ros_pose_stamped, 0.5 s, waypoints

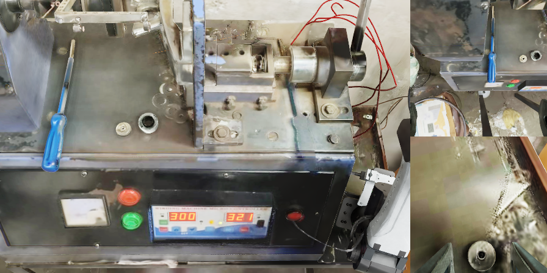R 336 -329 23, 67 -17 -72, -25 -97 0, 45. L 276 277 629, 46 1 -89, 1 -100 0, 98. Camera 3 17 1019, 43 -2 -90, 0 -100 2
right_pose: {position: {x: 0.3364, y: -0.3294, z: 0.0231}, orientation: {x: 0.920, y: -0.118, z: 0.370, w: 0.047}}
right_gripper: {position: 0.0452}
left_pose: {position: {x: 0.2757, y: 0.2766, z: 0.6295}, orientation: {x: -0.972, y: -0.007, z: -0.234, w: 0.003}}
left_gripper: {position: 0.0982}

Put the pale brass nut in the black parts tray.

right_pose: {position: {x: 0.2850, y: -0.3160, z: 0.1869}, orientation: {x: 0.950, y: -0.104, z: 0.292, w: 0.032}}
right_gripper: {position: 0.0456}
